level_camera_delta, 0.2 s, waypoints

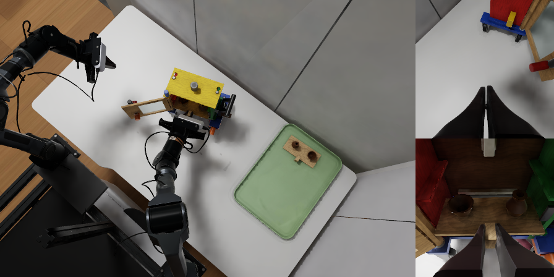R -68 1073 321, 29 48 83, 94 0 -33, 12. L -322 971 463, 57 82 2, 3 0 -100, 3. Camera 1191, 0 98 22, 100 0 0

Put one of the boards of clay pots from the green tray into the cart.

R504500511500501500488 L500500500500500500499
